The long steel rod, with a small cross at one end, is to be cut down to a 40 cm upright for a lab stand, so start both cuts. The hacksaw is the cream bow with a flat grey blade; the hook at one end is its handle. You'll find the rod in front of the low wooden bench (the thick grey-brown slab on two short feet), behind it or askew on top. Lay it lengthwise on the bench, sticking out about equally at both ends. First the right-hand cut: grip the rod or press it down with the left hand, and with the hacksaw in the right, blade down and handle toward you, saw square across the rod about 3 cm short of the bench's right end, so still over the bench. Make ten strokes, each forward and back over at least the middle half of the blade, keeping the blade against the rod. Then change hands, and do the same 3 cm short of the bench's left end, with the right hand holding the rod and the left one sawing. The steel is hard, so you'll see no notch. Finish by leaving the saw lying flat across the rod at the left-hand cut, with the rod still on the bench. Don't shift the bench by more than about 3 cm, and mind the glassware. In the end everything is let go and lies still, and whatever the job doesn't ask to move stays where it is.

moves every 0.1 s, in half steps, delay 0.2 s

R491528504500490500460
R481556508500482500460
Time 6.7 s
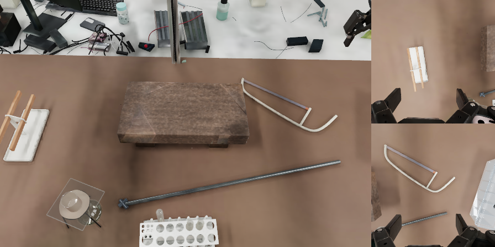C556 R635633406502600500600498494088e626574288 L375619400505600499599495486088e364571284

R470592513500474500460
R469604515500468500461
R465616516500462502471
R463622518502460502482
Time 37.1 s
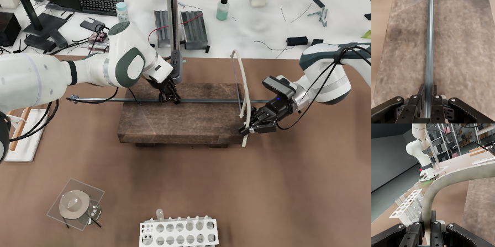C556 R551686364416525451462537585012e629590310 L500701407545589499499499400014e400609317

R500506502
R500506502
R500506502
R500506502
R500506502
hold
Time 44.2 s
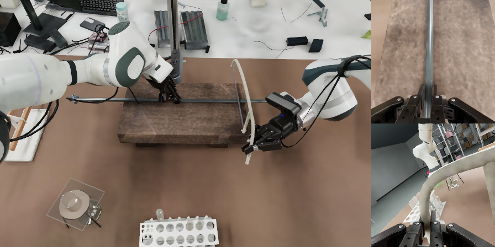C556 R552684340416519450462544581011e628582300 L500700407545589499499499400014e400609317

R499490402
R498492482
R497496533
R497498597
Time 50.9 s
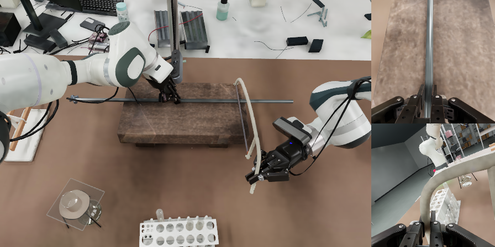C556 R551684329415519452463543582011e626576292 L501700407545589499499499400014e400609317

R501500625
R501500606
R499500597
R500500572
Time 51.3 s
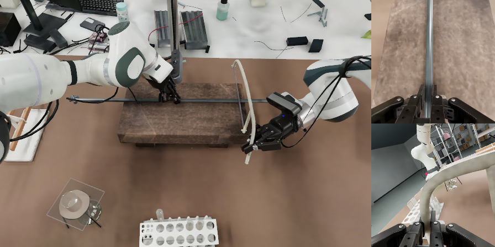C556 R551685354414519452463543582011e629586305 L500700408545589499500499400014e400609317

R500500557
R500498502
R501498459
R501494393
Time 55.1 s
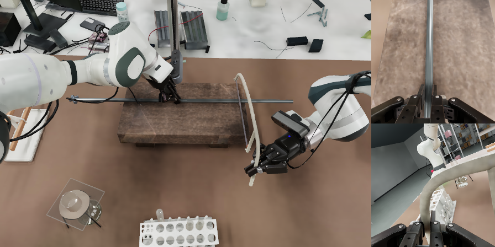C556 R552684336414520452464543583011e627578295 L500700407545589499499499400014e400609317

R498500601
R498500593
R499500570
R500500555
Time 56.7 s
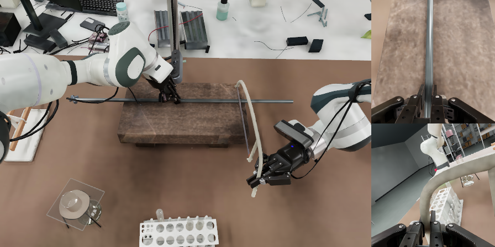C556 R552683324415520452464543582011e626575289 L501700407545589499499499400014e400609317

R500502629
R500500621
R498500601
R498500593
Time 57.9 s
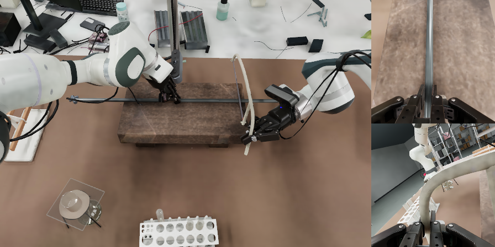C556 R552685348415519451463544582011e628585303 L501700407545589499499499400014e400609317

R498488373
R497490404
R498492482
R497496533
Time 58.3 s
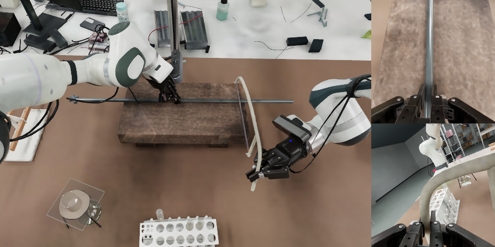C556 R552683322415519451463544582011e626575290 L501700407545589499499499400014e400609317

R497500597
R499502625
R500502631
R500500621
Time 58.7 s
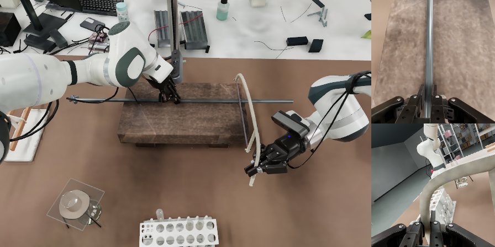C556 R552684336414520452464543583011e627578295 L500700407545589499499499400014e400609317

R500500600
R498500593
R499502570
R500502555
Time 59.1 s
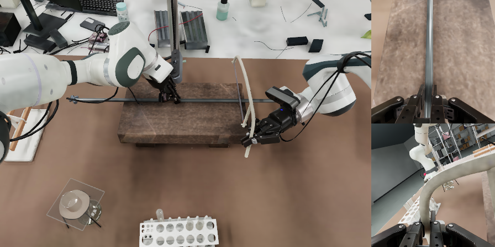C556 R552685358415519452463543582011e629588308 L500700408545589499500499400014e400609317

R500500498
R501498457
R500494391
R500488352
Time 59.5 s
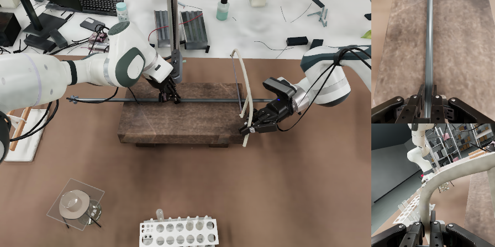C556 R552685362414519452463543582011e629589309 L500700408545589499499499400014e400609317

R498488336
R499488340
R498490373
R499490404
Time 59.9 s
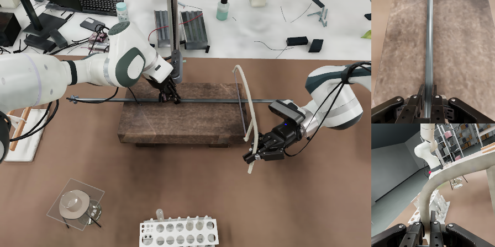C556 R552684332415519451463544582011e627578295 L500700407545589499499499400014e400609317

R498490455
R498492484
R498494502
R498494500
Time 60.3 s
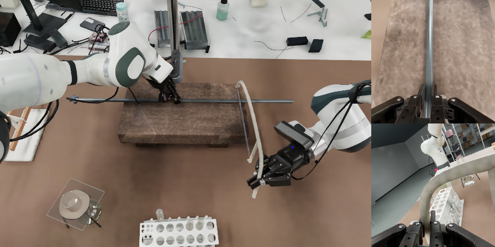C556 R552683320415519451463544582011e625573286 L500700407545589499499499400014e400609317

R498494500
R498494500
R498496500
hold
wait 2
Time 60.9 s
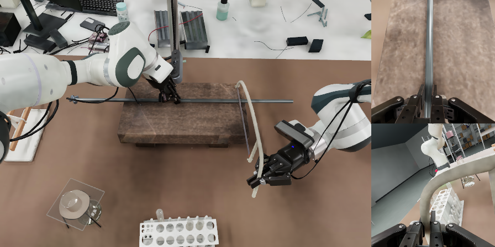C556 R552683320415518451463544582011e625572284 L500700407545589499499499400014e400609317

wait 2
R496482501508500500490
R492464502514500499490
R471452508516502498490
R452454515514502499490
R426472525508500498490 L500498498498500500524
R415480531 L500496498498500500524
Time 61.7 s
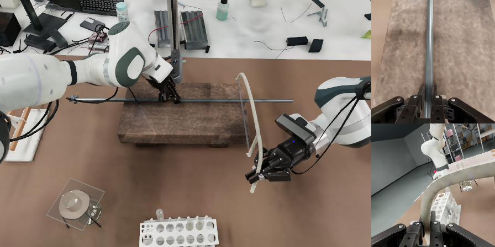C556 R546674322414523454463536586011e622570278 L500701408545589499500499400014e400609317

R407480535504502499490 L500494498500500500524
R410482536 L499498496500500500514
R414482536503502497490 L491490496500500500505
R412480536 L485478497
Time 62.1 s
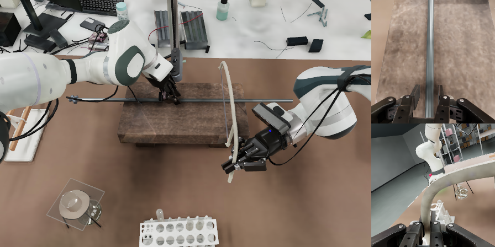C556 R528670328414525455464534587011e619570280 L501699408546589499500499400038e399608317

R418482535503502497490 L475460499
R423484531 L470454496
R434486527 L468444495496500501500
R438486526504500499490 L465440491494498499500
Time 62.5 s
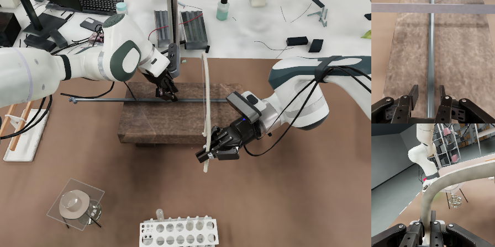C556 R511667334415527455465534587011e615573284 L497691408546589500500500400037e397604315

R446490524 L474438485478482493500
R451488521 L485444479462468486500
R461492517 L493452477455464483500
R467494516 L497454476455462483500
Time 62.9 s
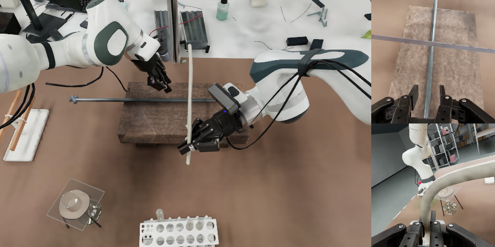C556 R500664338415527455465534587011e613575289 L492678406551586493513484402037e392598313

R482496510 L498452474453460484500
R495498505 L498452474453462484500
L495452477455462483500
L495452477455460481500
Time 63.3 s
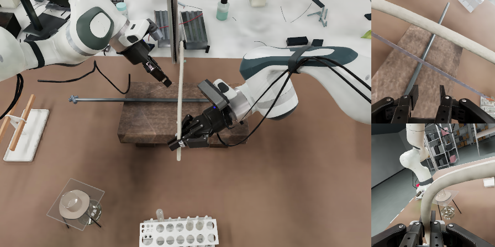C556 R495664340415527455465534587011e611577291 L492667402565574483535451420037e387594313

L496452472455460481500
L496454474455460483500
L497456478458462485500
L497456478458462485500
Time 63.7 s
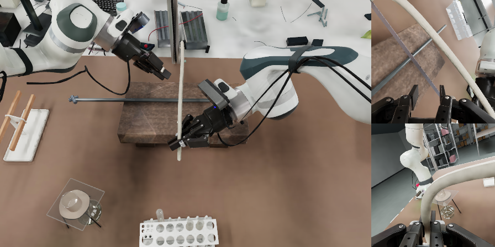C556 R496664340415527456465533588011e612577291 L492656398579558482546424454037e381588309

L498462480462466486500
L496466480466470487500
L498472484471474488500
L501476485473476490500
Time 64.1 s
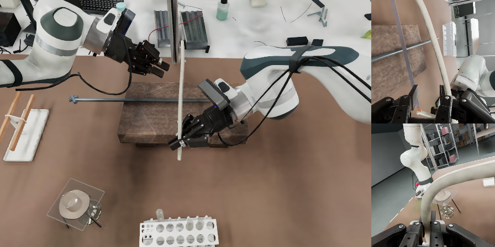C556 R496664340415528456465533588011e612576291 L492647394588545488544411490037e378582302

L508488488480482492500
L514494491487486495500
L509502494493492497500
L502504498
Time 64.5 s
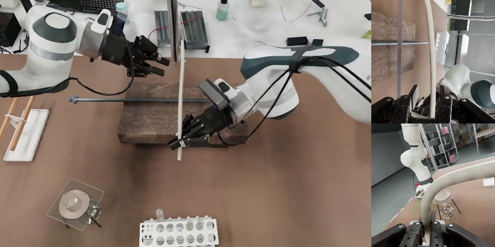C556 R496664340415528456465533588011e612576291 L493643392592538494538408509037e377579298

L498504498
L498504500
L498504498
L498504498
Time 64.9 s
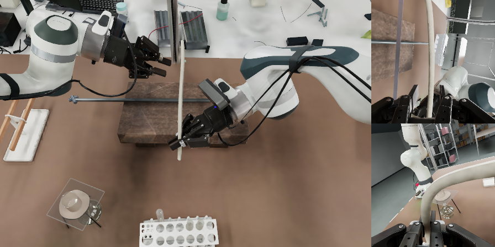C556 R496664340415528456465533588011e612576291 L494643392593538495538408510037e377579298

hold
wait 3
L517502492504500499500
L531506485510498498500
L546512484510496498500
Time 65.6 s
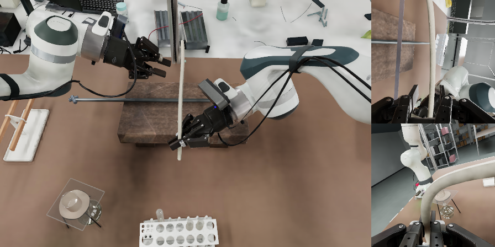C556 R496664340415528456465533588011e612576291 L494643391593537495538408509037e377579297

L546516488506494499500
L538512498
L531512503
L520506506500500500462
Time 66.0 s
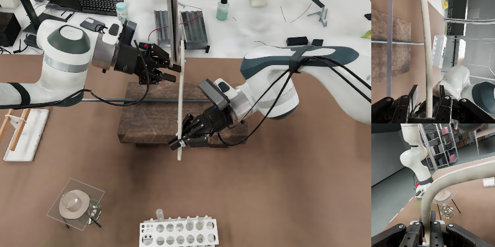C556 R496664340415528456465533588011e612576291 L503646388593537499537407506037e380579297

L507502505500500500462
L502500502500500500465
L502502502500500500475
L502502502500500500486
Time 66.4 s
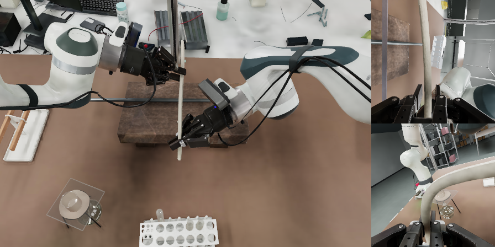C556 R496664340415528456465533588011e612576290 L505647389593536499536407506014e381580299

L502500502500500500489
L502500502500500500489
L502500502500500500489
R498500500500502500531
R498500498500502500531
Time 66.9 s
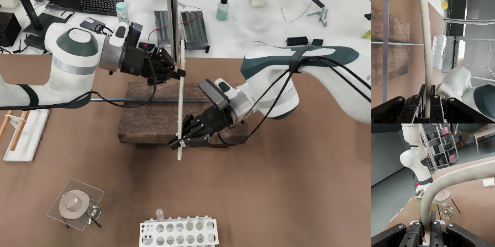C556 R496664340415528456465533588011e612576290 L505647389593536499536407506011e381581299

R500500498500500500530
R504506499500500498520 L500492500
R516502509500500498510 L500492500
R526494515 L498496498
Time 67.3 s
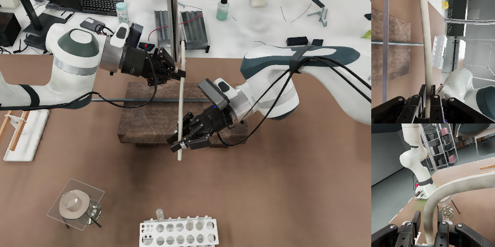C556 R495663340415528456466532588041e612576290 L505647389593536499536407506011e381581299

R543486519
R550480524
R558480530498502498500
R559478534496502499500
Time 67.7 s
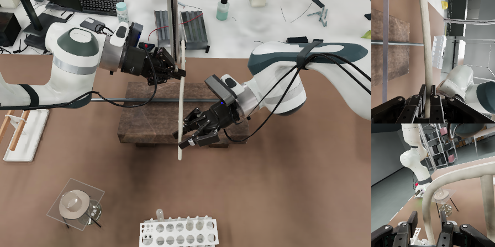C556 R503661344414528457466532588042e614575289 L505647389593536499536407506011e381581299

R542474552478514493500
R523472569460526486500
R505472577453532484500
R498474576451532482500
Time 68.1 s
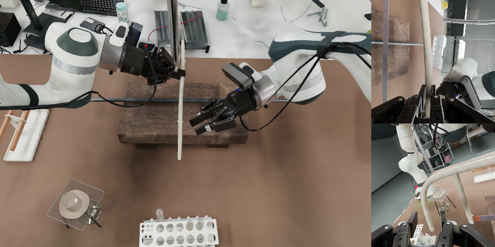C556 R512656355412527462478548585042e617575289 L505647389593536499536407506011e381581299

R499474578451534482500
R501474580451534482500
R501474578451534482500
R499474578451534482500
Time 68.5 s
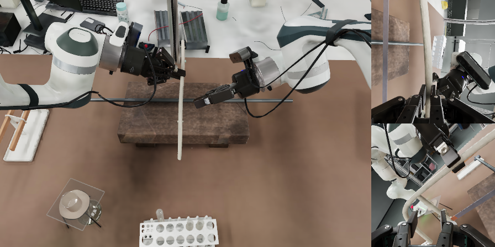C556 R513651371407527475505577564042e617576291 L505647389593536499536407506011e381581299

R498474576453532484500
R498478572455530483500
R501482567460528484500
R499482562464526485500
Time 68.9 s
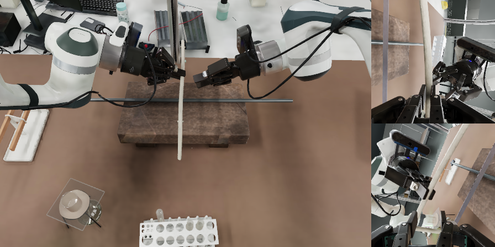C556 R513645387406532487527592529042e617577292 L505647389593536499536407506011e381581299

R499486549469522489500
R498488546471518490500
R489496535477514491500
R484500528484510493500
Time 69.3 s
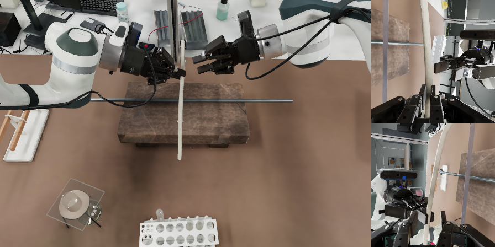C556 R513642398407538495538593501042e615578295 L505647389593536499536407506011e381581299

R487504513493506495500
R495504505
hold
hold
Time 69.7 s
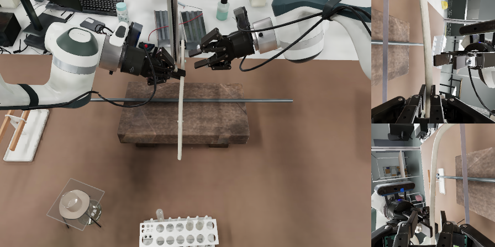C556 R511642401409540497540591493042e614580297 L505647389593536499536407506011e381581299

hold
R486508503498500500500
R471518507496502501500
R455526510
R453526508
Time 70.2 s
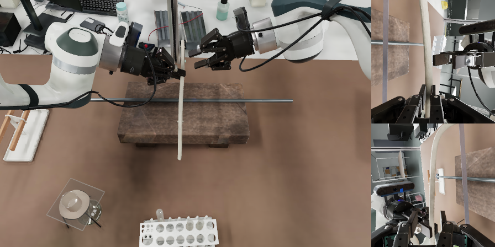C556 R509643401409540496540591492042e613581298 L505647389593536499536407506011e381581299

R462516504
R470512503
R484506503498502502460
R493502504500502502460
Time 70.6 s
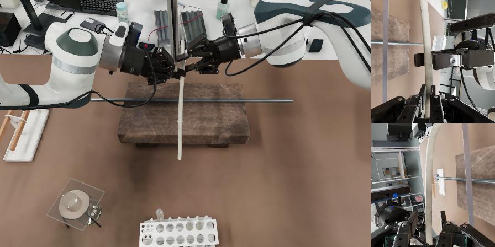C556 R501648402409540496540591491042e611584301 L505647389593536499536407506011e381581299

R499500504500502502461
R498500502500500500471
R498500500500500500482
R498500500500500500488
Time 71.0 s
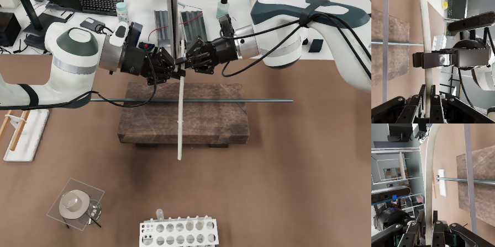C556 R500648402408540497540591491012e610584302 L505647389593536499536407506011e381581299

R498500500500500500488
R498500500500500500488
L502502500500500500531
L500502500500500500531
L500502500500500500530
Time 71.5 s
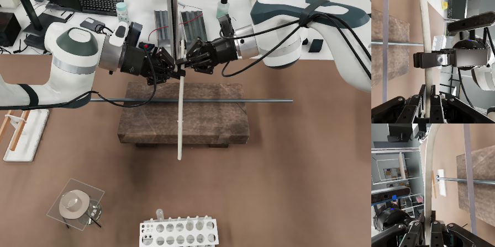C556 R500648402408540497540591491012e610584302 L505647389593536499536407506011e381581299

R500496500 L498504500500500502521
R502494502 L485500499500500502511
R502496500 L471494500
L452484498
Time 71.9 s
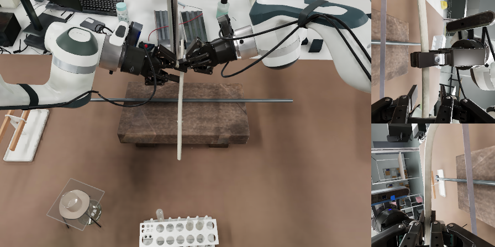C556 R500648402408540497540591491012e610584302 L505646389593536499536407506042e380580298

L444480498
L435480494504504499500
L432480489507506496500
L458498468525518490500
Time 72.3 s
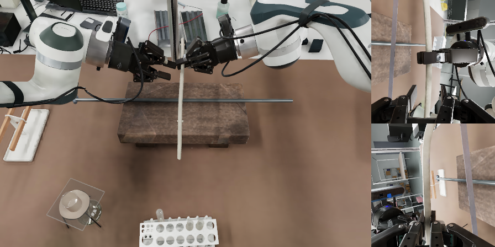C556 R500648402408540497540591491012e610584302 L494642389593536499536407504042e377577294

L487516450542528487500
L509532441548534483500
L508532445549534483500
L506528445549534481500
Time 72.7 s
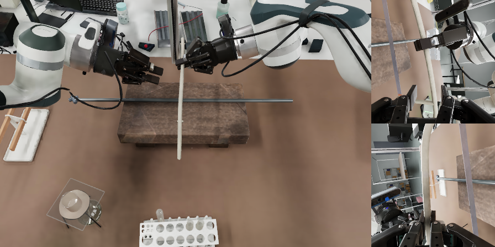C556 R500648402408540497540591491012e610584302 L489644380595530491527407474042e374575291

L508532445549534481500
L508530443549534483500
L506530445549534483500
L506530445548534483500
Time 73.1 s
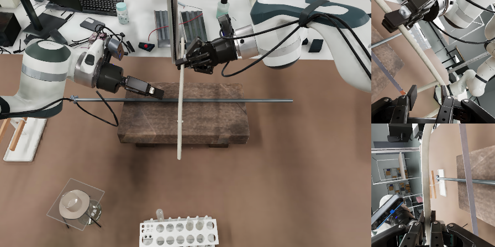C556 R500648402408540497540591490012e610584302 L491650368594524476504422437042e374576294

L506532445548534483500
L506528454544530486500
L507524457538526487500
L508522461533522491500
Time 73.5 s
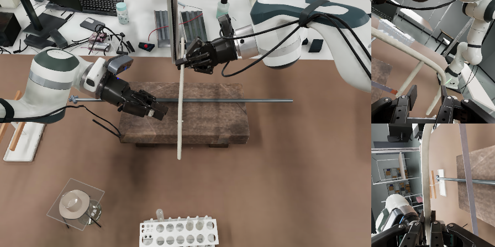C556 R500648402408540497540591490012e610584302 L492655357590524462478449417042e375578296

L507522466529520492500
L512520473521516493500
L517518474515512495500
L513512487508506498500
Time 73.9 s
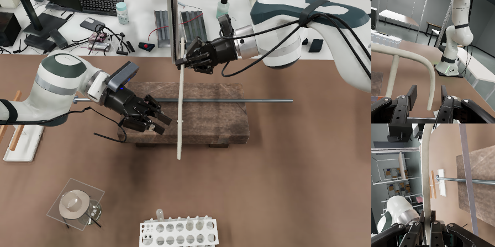C556 R500648402408540497540591490012e610584302 L494659350585527455463470412042e376578297

L504506499
hold
hold
hold
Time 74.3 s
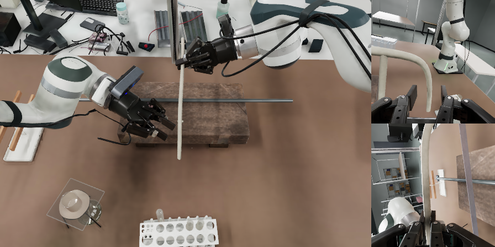C556 R500648402408540497540591490012e610584302 L496660348584527454461473412042e377579298

hold
L512514491504500501500
L527528482509502502500
L541536474509500504500
L546532475507500503500
L537520482
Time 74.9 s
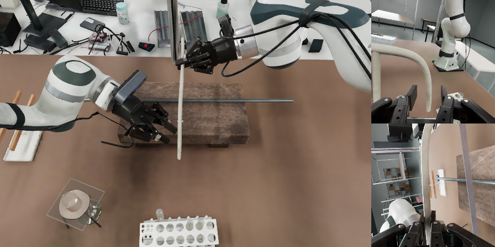C556 R500648402408540497540591490012e610584302 L500665344583531454460476412042e378579298

L531514485
L520506496500498500460
L510502500500498500460
L502500502500500500461
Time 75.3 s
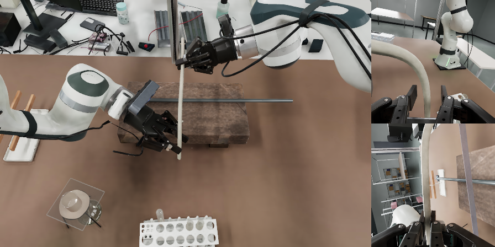C556 R500648402408540497540591490012e610584302 L506668341583532454460477411039e381581299

L502500500500500500471
L502500500500500500481
L502500500500500500488
L502500500500500500488
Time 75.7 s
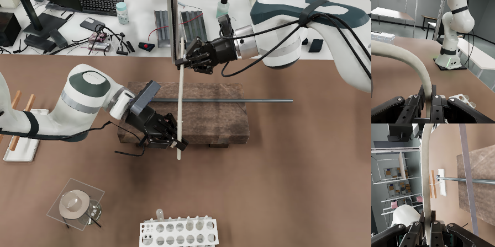C556 R500648402408539497539591491012e610584302 L506668341583532455461477411012e381581299

L502500500500500500488
hold
R500502502500500500538
R502504502500500500538
R502506502500500500538
R499510496500498500528 L499496504
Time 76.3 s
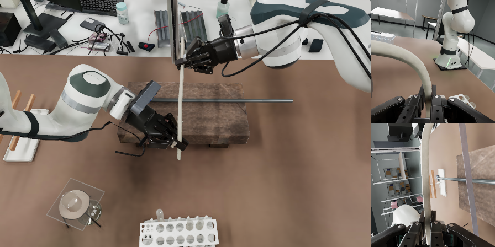C556 R500648403408539498539591490022e610584302 L506669341583532454460476411012e381581300

R497510495500498500518 L499496504
R497508495500498500508
R509502496
R521496495
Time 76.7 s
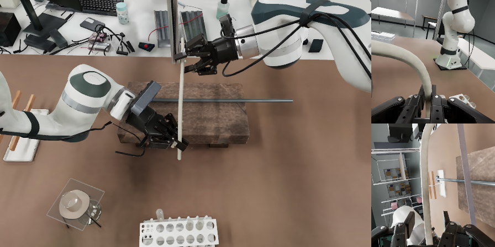C556 R501648403408539498539591490050e611584302 L507668341583532455461477411012e381581300

R544486494
R554482492
R560482493503496497500 L475496510
R560486495507492496500 L453494521496500499490
